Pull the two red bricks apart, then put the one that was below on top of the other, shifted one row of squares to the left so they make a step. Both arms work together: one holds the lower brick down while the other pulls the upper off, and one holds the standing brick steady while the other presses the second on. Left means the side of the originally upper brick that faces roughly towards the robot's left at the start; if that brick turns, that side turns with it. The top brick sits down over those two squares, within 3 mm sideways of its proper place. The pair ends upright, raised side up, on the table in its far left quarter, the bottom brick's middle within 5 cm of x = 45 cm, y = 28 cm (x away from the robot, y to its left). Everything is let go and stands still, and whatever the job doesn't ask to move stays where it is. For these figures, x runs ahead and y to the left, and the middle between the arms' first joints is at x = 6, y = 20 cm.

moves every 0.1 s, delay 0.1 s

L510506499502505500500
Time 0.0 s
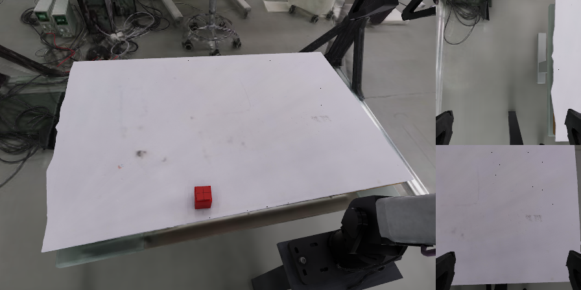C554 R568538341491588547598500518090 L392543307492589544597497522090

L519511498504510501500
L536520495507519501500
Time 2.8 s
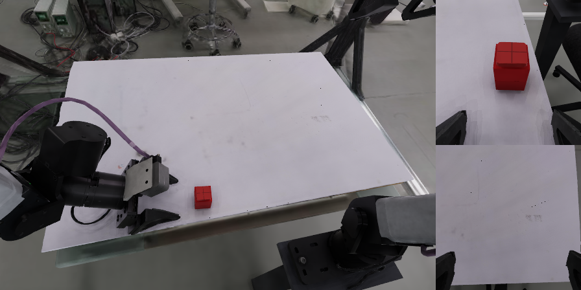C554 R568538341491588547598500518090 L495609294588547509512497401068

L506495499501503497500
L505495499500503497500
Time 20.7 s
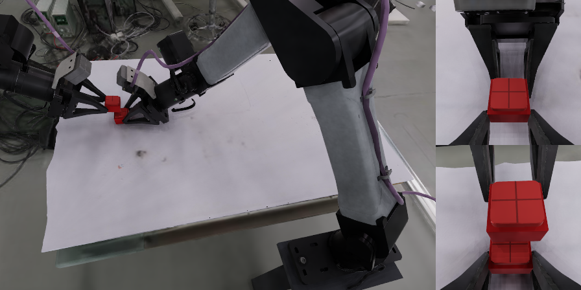C554 R459611345415550482481504598030 L452602346582554515520498402030

L500504496
L500503497
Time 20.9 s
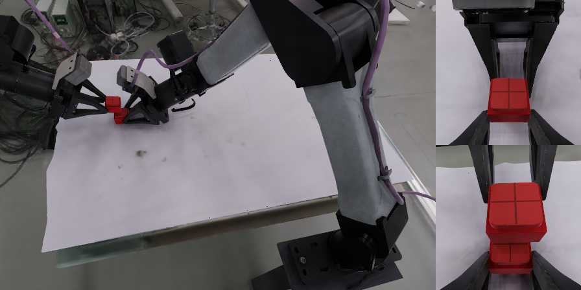C554 R459611345415550482481504598030 L452603345582555515520497402030

L500502498
hold
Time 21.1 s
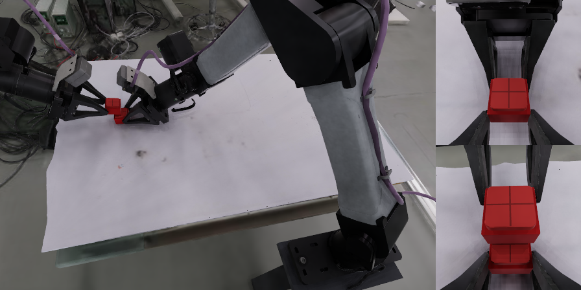C554 R459611345415550482481504598030 L452603345583555515520497402030

hold
hold
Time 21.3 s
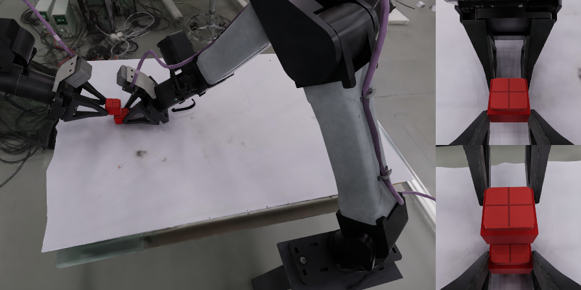C554 R459611345415550482481504598030 L452603345582555515520497402030

hold
L500504500
L500508500501500499490
L500509500
L501509500
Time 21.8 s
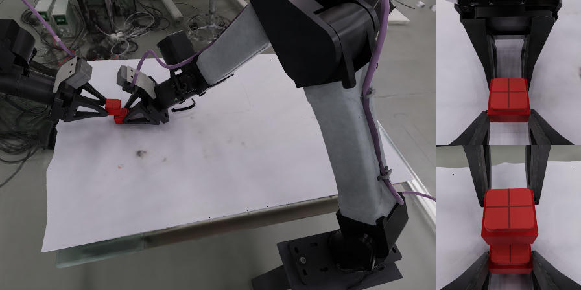C554 R459611345415550482481504598030 L452604344583554515520498402030

L500509500
L500510499498500500490
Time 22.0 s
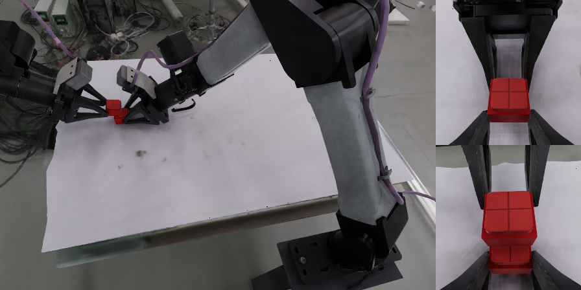C554 R459611345415550482481504598030 L452604345583554516520499402030

L499510498497500501490
L498511497496500501490
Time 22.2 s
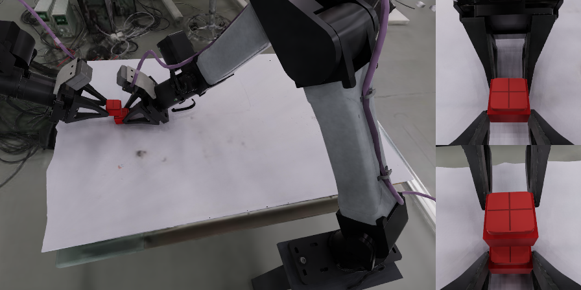C554 R459611345415550482481504598030 L452604345583554516520499402030

L495513497496500502490
L493514497496499503490
L493514497496499503490
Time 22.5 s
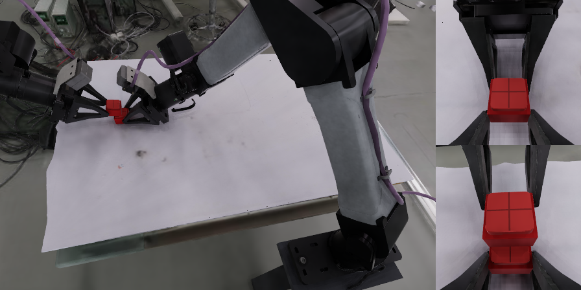C554 R459611345415550482481504598030 L452604344583554516520499402030

L493514497496499503490
L491515497496499503490
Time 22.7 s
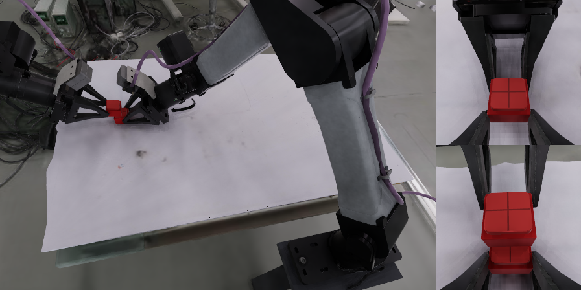C554 R459611345415550482481504598030 L452604344583554516520498402030

L491515497496499503490
L491514497497499503490
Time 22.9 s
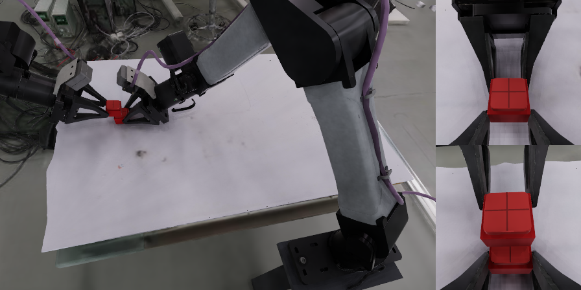C554 R459611345415550482481504598030 L452604344583554515520498402030

L492514498497499503490
L492514498497499503490
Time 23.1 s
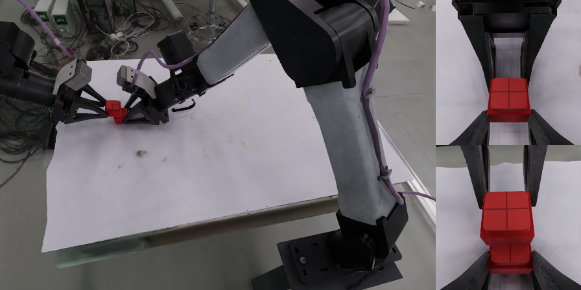C554 R459611345415550482481504598030 L451604344583554516520498402030

L493514498497499503490
L493514498497499503490
L494513498497500503490
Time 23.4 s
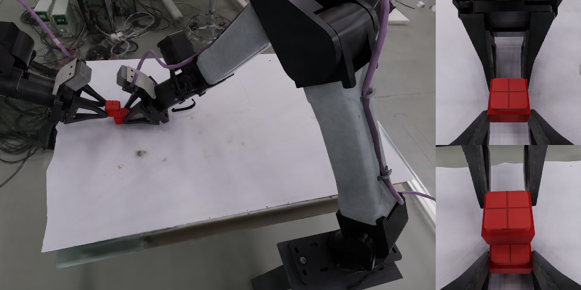C554 R459611345415550482481504598030 L451605344582555516520498402030

L496512498497500502490
L496511498497500502490
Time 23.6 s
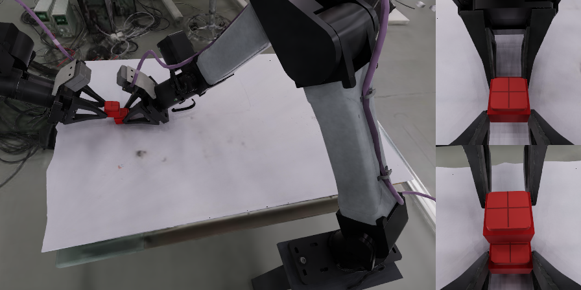C554 R459611345415550482481504598030 L451605344583554515520498402030

L495510498497499503490
L495509497497499503490
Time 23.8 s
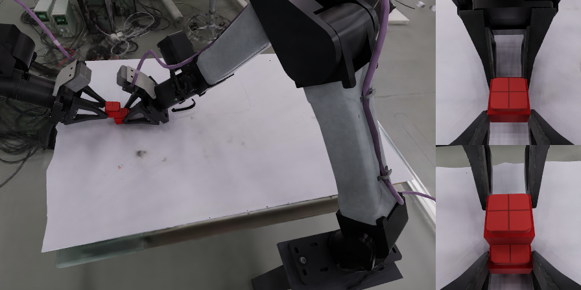C554 R459611345415549482481504598030 L451606344583554515519498402030

L496507497497499503490
L496506497497499503490
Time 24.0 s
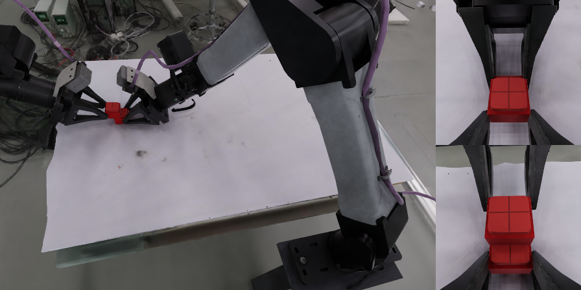C554 R459611345415549482481504598030 L451606344583554515519498402030

L495509497498498501490
L494512496498498499490
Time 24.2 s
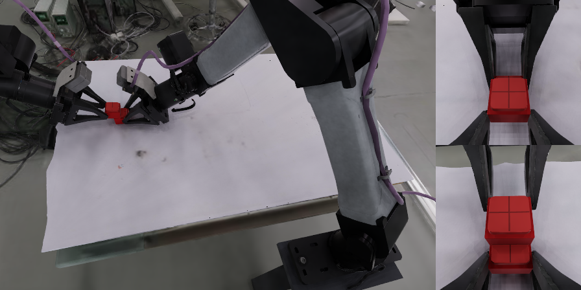C554 R459611345415549482481504598030 L451606344583554515519497402030

L493514496498498498490
L493516496498498496490
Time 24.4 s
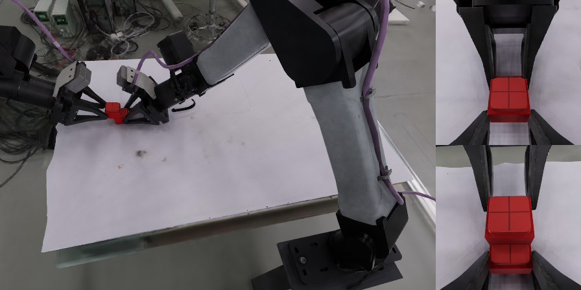C554 R459611345415550482481504598030 L451606344584552515519497402030

L494517496499498495490
L494518495499498495490
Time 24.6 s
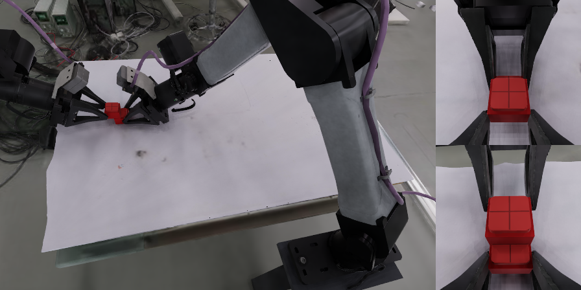C554 R459611345415550482481504598030 L451606344587548515519497402030

L495519495498498496490
L495519495497498499490
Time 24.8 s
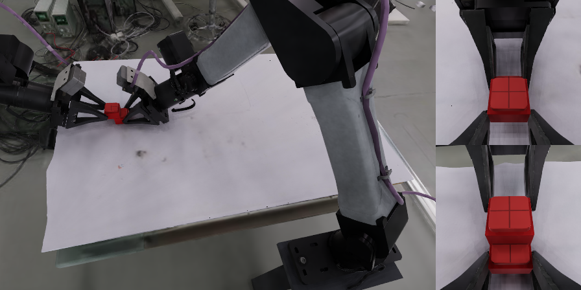C554 R459611345415550482481504598030 L451607344589543516519497402030

L496519494496498502490
L496519494496498504490
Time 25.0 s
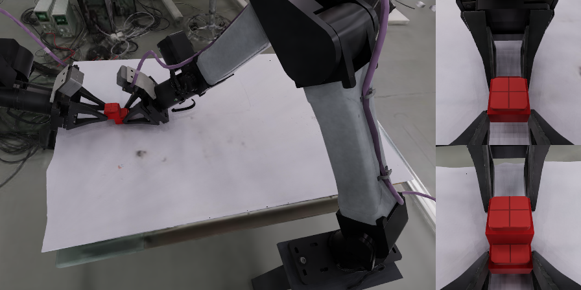C554 R459611345415550482481504598030 L451607344590541516519497402030

L495519494496498504490
L495519494496498505490
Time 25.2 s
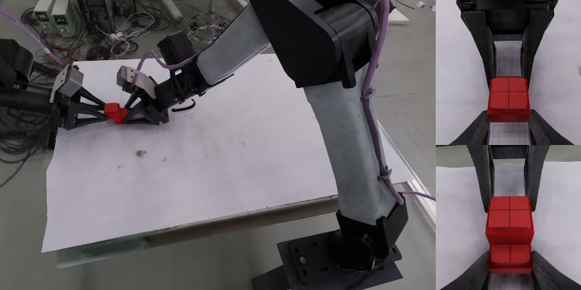C554 R459611345415550482481504598030 L451607344590541516519497402030

L496519494496498505490
L496519494496498505490
L495519494495498505490
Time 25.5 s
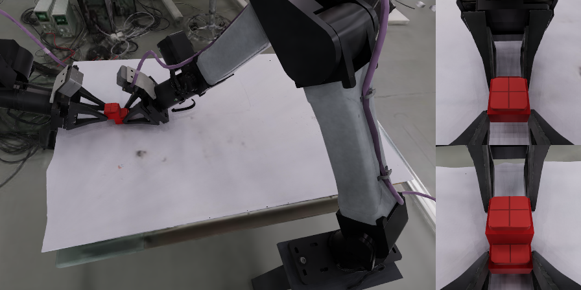C554 R459611345415550482481504598030 L451607344590541516519497402030

L496519494495498505490
L496519494495498505490
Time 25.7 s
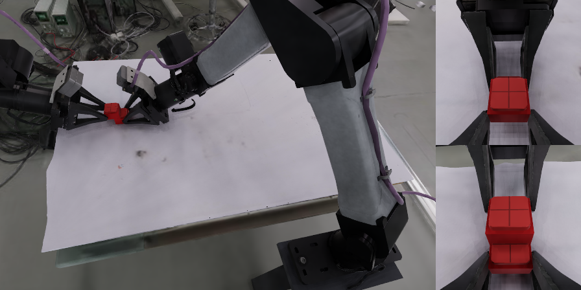C554 R459611345415550482481504598030 L451607344590541516519497402030

L498509497498499502490
L500500500500500500490
R500499500500500500520 L500500500500500500521
R500499500500500500520 L500501500500500500521
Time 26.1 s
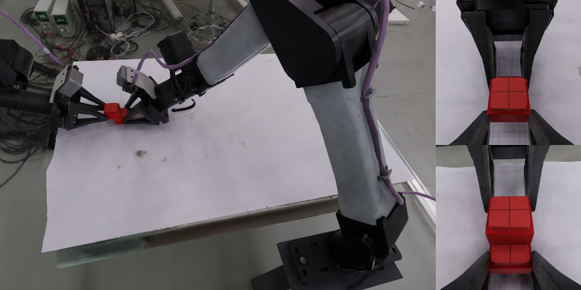C554 R459611345415550482481504598033 L451607344590541516519497402032

R500497501500500501519 L500498500500500499519
R501497503502501500506 L503489502503501497505
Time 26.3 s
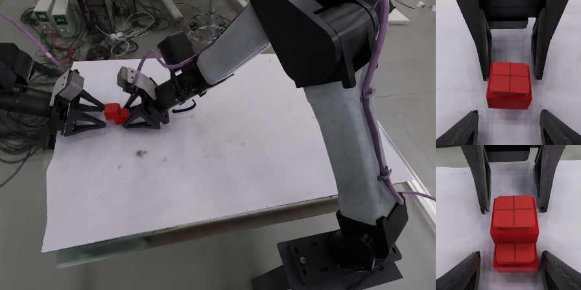C554 R460611344415549479480506598051 L448611343588546516521493402051

R508490505 L498478502505502496500
R516484508 L491471501506502495500
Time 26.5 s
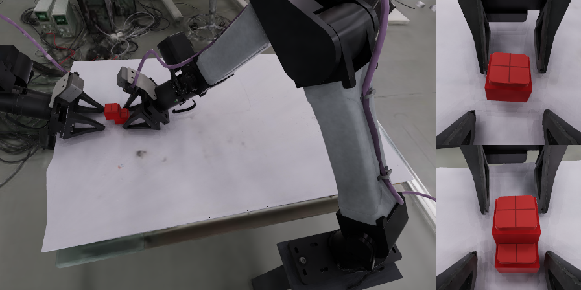C554 R460611344415549479480506598054 L448611343587546515521493402053

R527473511 L479462499506502495500
R535462513 L471453499507502495500
